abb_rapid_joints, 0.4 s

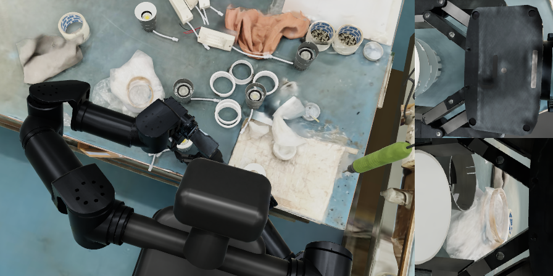R joints 7 -12 46 -99 2 6 17, 300 165 56, 42 88 -21, 91 -43 0, 72. L joints -62 55 -97 -139 -23 62 -77, 301 168 93, 0 0 -100, -91 41 0, 73. Camera 9 -1 1234, 26 8 -96, 29 -96 0
T_ROB_R: MoveAbsJ [7.4,-11.8,46.0,-99.4,1.9,5.6,17.5], vmax, fine, tool0;
T_ROB_R: g_MoveTo 72.4;
T_ROB_L: MoveAbsJ [-61.8,54.9,-96.5,-139.0,-23.0,62.4,-77.5], vmax, fine, tool0;
T_ROB_L: g_MoveTo 73.3;

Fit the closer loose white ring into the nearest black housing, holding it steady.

T_ROB_R: MoveAbsJ [6.4,-12.8,47.2,-99.8,0.6,6.2,16.3], vmax, fine, tool0;
T_ROB_R: g_MoveTo 86.9;
T_ROB_L: MoveAbsJ [-61.8,54.9,-96.5,-138.8,-23.1,62.4,-77.4], vmax, fine, tool0;
T_ROB_L: g_MoveTo 86.9;
